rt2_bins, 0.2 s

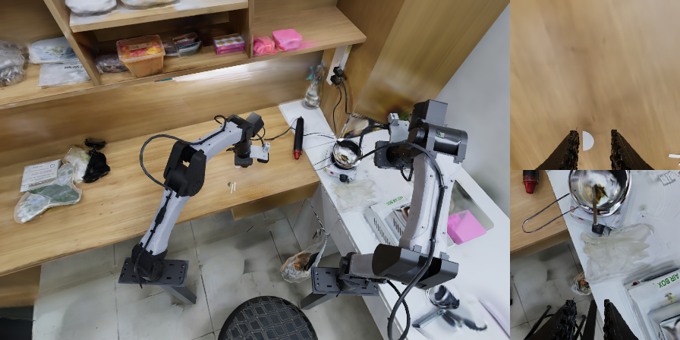R 271 -355 322, 46 1 -89, -2 -100 -3, 20. L 425 42 45, 10 -6 -99, -99 -4 -10, 23. Camera -176 -2 917, 55 0 -84, 4 -100 3

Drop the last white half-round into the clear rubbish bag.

0 128 128 128 128 128 128 201 132 132 127 129 130 129 191
